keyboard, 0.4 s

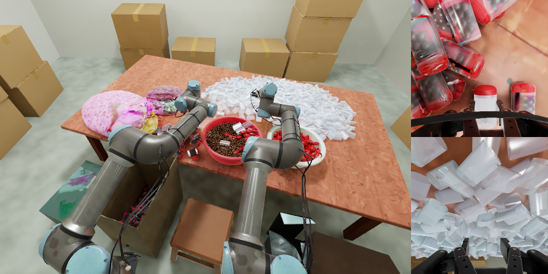R 384 846 1182, 9 68 73, -99 0 12, 54. L -64 937 984, -1 100 0, -23 -1 97, 35. Camera 952, 0 73 69, 100 0 0

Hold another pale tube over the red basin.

L> r21 s1 x19
